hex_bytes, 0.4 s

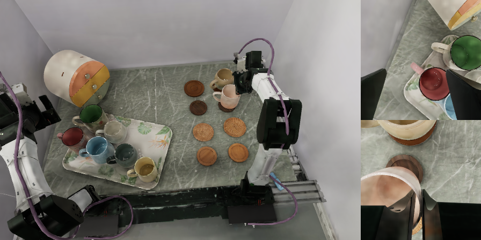R 260 794 618, -10 82 56, 98 -3 22, 7. L -522 651 389, -35 59 73, 90 0 43, 91. Camera 909, -2 87 50, 100 2 0

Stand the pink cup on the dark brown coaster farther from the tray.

77081B8B47E37EC816FFF80080080080080080002F
